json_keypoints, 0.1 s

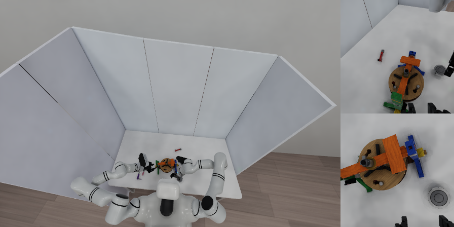R 229 -59 125, -1 25 -97, -18 -95 -25, 62. L 288 128 227, 29 -52 -81, -91 -41 -6, 28. Camera -51 -41 1334, 63 2 -77, 2 -100 -2
{"right": {"points": [229.6, -89.9, 240.9, 235.7, -20.5, 135.0, 221.4, -98.2, 114.7]}, "left": {"points": [253.4, 189.7, 323.4, 265.8, 117.8, 225.1, 309.7, 137.6, 228.0]}}

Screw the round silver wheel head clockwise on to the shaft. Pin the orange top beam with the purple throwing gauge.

{"right": {"points": [231.0, -92.5, 238.9, 233.3, -26.6, 130.6, 227.3, -106.5, 112.9]}, "left": {"points": [232.0, 219.2, 320.4, 253.6, 146.5, 224.5, 294.7, 170.4, 227.4]}}
